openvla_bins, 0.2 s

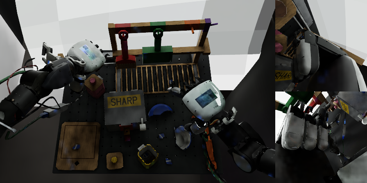R 128 46 794, -77 30 56, 42 90 10, 96, tips 43 142 76, 51 18 84, 28 80 14, 41 79 -2, 54 79 -14. L -156 -44 854, 27 58 76, 55 -74 37, 69, tips 37 -122 76, 37 -27 80, 23 -73 15, 37 -72 0, 53 -72 -12. Camera 851, -2 -43 -90

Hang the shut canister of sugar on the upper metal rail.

128 128 128 128 128 128 255 128 128 128 128 128 128 128 128 128 128 128 128 128 128 128 131 127 131 136 127 140 193 128 128 128 128 128 128 128 128 128 128 128 128 128 128 128
